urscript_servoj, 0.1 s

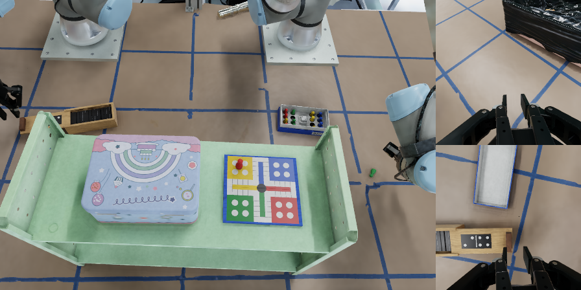R joints 57 -93 131 -129 -90 -46, 398 -470 89, 0 1 -100, 21 -98 0, 30. L joints -71 -121 -92 -78 120 -123, 525 557 85, -47 38 -80, 69 73 -6, 27. Camera 889 38 807, -49 5 -87, 1 100 5
servoj([0.9966, -1.6148, 2.2919, -2.2520, -1.5742, -0.7951]) # right
rq_move(169) # right
servoj([-1.2453, -2.1073, -1.5982, -1.3665, 2.1017, -2.1485]) # left
rq_move(177) # left

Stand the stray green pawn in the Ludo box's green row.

servoj([-1.3628, -2.2749, -1.4403, -1.5642, 2.1194, -2.4913]) # left
rq_move(179) # left
